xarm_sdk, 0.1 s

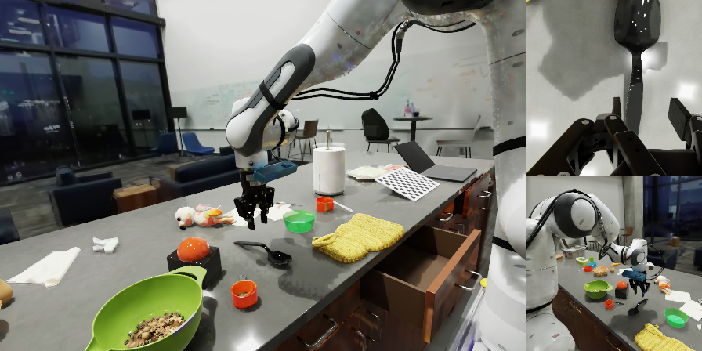R 555 53 103, -1 0 -100, -7 100 0, 48. Camera 15 488 410, 73 -64 -23, -67 -74 -7
arm.set_servo_cartesian([555.5, 52.5, 102.6, -179.8, -0.6, -176.1])
arm.set_gripper_position(468)

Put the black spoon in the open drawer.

arm.set_servo_cartesian([565.2, 54.0, 45.6, -179.8, -0.2, -175.1])
arm.set_gripper_position(458)
